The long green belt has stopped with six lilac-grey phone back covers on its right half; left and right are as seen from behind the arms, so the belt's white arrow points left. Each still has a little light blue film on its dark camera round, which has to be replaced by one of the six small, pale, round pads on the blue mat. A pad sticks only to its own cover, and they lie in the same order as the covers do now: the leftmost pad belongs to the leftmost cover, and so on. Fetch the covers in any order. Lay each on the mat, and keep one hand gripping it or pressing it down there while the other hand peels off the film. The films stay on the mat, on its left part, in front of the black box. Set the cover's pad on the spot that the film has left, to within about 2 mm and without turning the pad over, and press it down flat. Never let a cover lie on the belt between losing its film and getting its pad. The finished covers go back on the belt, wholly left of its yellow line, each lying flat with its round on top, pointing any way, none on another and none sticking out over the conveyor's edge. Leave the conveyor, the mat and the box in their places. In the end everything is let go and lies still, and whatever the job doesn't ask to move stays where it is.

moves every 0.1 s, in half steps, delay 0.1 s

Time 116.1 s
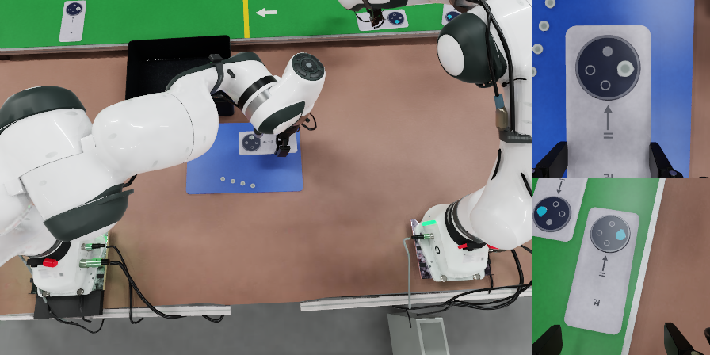C571 R585724462532594509529500404090e598610352 L510733356487599499497500600073e431612295

R506532531501518498500 L484466500
R506532531501518498500 L483468501
R506532531501518498500 L482468503
R506532529501516496500 L482468503
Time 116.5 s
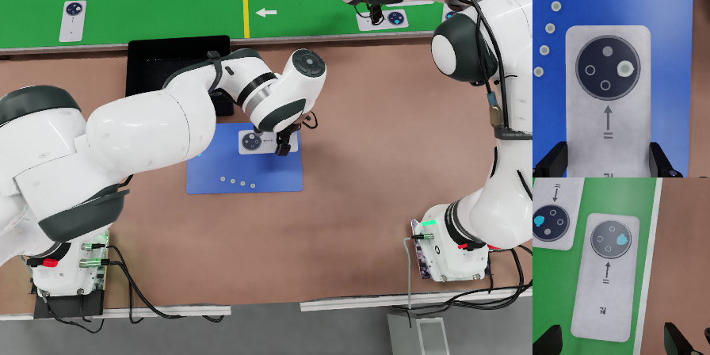C571 R587725465532594507522499402090e597614354 L510730356487599499497501600073e430611295

R506532529503516497500 L482470503
R504532528502516499500 L482474503
R502532523501514498500 L482478503e488486490
R501528519501510498500 L482480503e490486491
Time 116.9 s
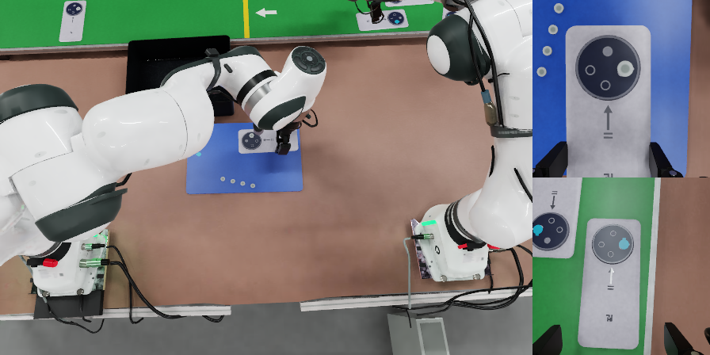C571 R588726467533594505516500401090e597616356 L510729356487599498497501600073e429610295

R500528516501506498500 L483484501
R496526513 L486490498
R497526510 L486494498
R497526510 L487496501
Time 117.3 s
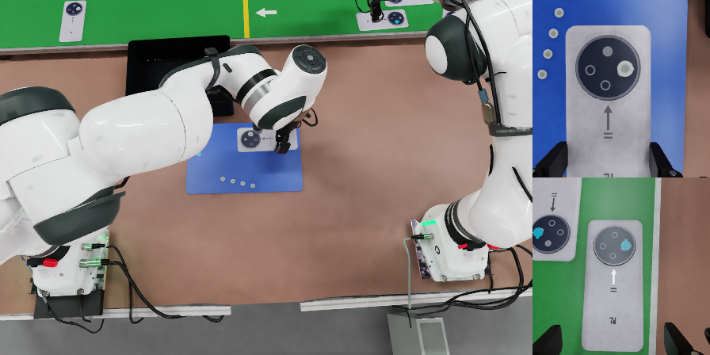C571 R589727468533594504514500401090e597618357 L509727356486599500497500600073e429609294

R497524510 L491496502
R498518508 L498496501
R498508506
hold
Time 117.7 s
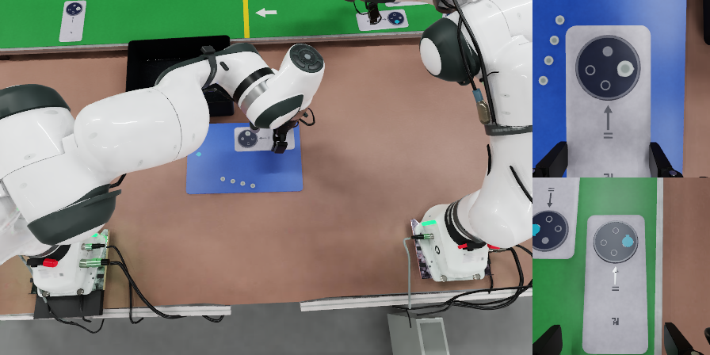C571 R588731470533594504512500401090e596621359 L508726356486599499497500600073e428608294

R501492498 L504502501
R499492496 L504504501
R500494494 L504504501
R500496492 L504504501
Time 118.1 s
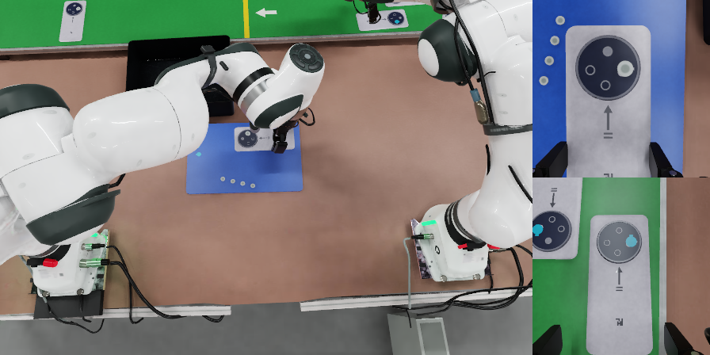C571 R588730470534594504512500401090e596622359 L508726356486599499497500600073e428608294

R500496492 L504504501
R502496492 L504504501
R502498492 L503504503
R502498492 L503504503
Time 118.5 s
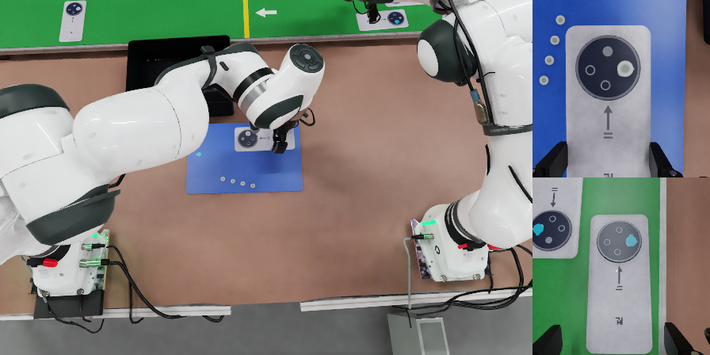C571 R588730470534594504512500401090e596622359 L508726356486599500497500600073e428608294

R502498492 L501502502
R502498494
R500496494
R499498498
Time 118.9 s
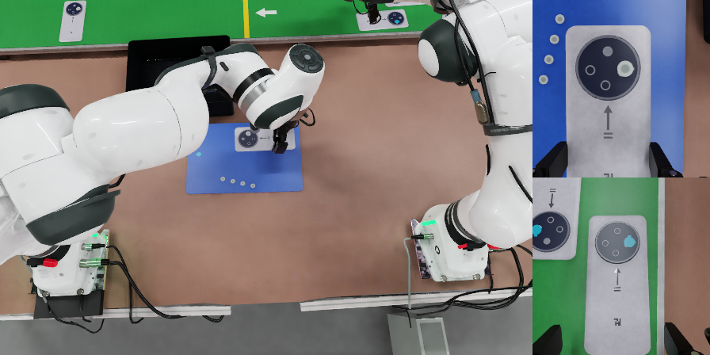C571 R588730470534594504512500401090e596621359 L508726356486599500497500600073e428608294

hold
hold
hold
hold
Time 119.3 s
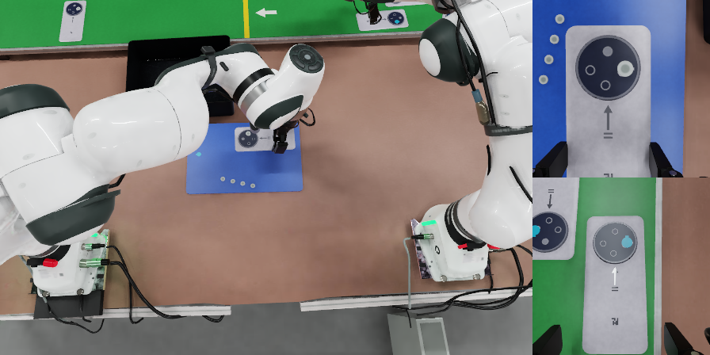C571 R588730469534594504512500401090e596621359 L508726356486599500497500600073e428608294

hold
R499508502 L499488504
R499514502500502500500 L499472504
R498528501 L483462516500506500490
R497542503502504501500 L467454528498510499490
R496552507 L450458536496516499490
R495558509 L433466539496518499490
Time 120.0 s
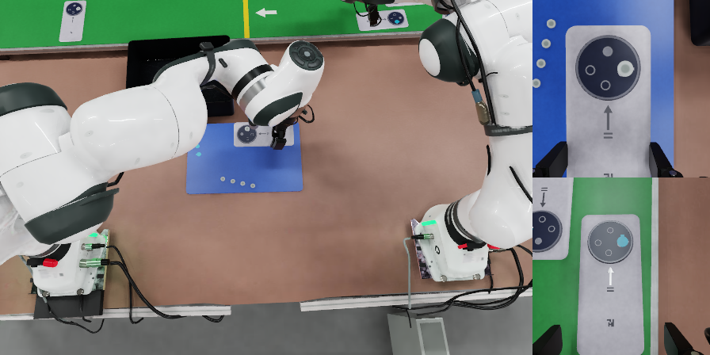C571 R589732468534594503511499401090e596621359 L507724359486599502500498600073e427607294

R494554513 L425476537494520500490
R494548513 L424482535494520498490
R494538515 L426484533494522498490
R496530515 L428486534495522496490
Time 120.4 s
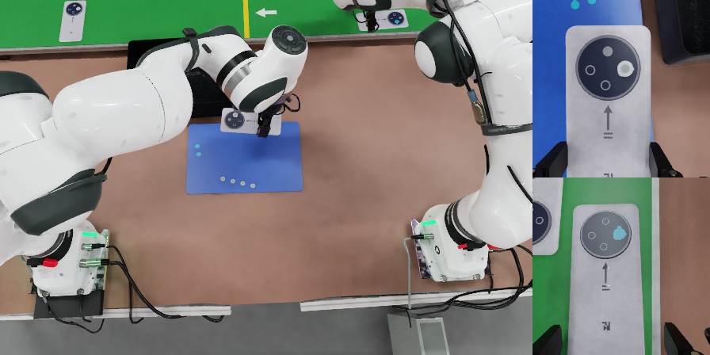C571 R589737467534594503511499401090e595623360 L497722367485599503509498600073e423603296

R496522515 L428484534495522496490
R496518515 L430484534495522496490
R494516515 L430484536495522496490
R494514515 L430484534497522497490
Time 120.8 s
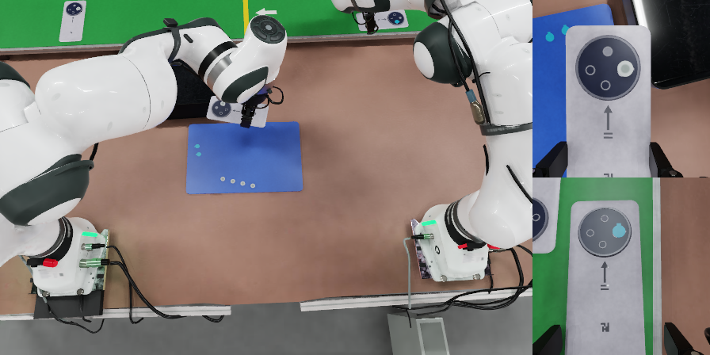C571 R589739467534594503511499401090e595624360 L488722374485599504520499598073e419600299

R496514515502500501493 L430484536497522497490
R496514515502500501493 L430484534497520497490
R496510513500500500491 L430484534495520496490
R497506512 L432484535495520496490
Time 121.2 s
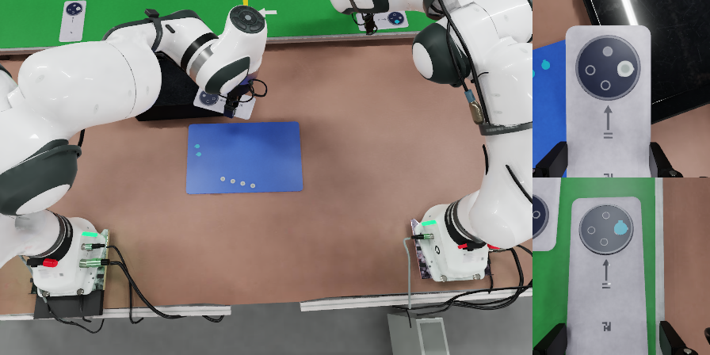C571 R588740468534594503511500401083e595625360 L478722382485599506530499595073e416598301

R500502508500500500494 L431484537495522495490
L431484537497522495490
R502498499498500499493 L432484535497522495490
R503498497 L432484535495522496490
